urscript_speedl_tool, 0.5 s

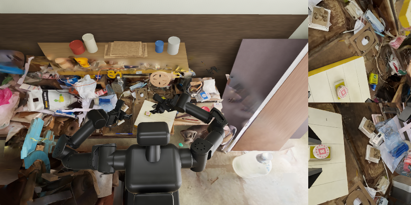R 8 1170 589, -66 73 18, 35 9 93, 40. L -195 1147 558, 39 70 59, 84 0 -55, 106. Camera 1321, 1 87 49, 100 -2 0

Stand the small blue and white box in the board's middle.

speedl(in_tool([-0.135, 0.148, -0.052, -0.04, -0.24, -0.25]), a=5) # right
rq_move(162) # right
speedl(in_tool([0.000, 0.000, 0.000, 0.00, 0.00, 0.00]), a=5) # left
rq_move(1) # left
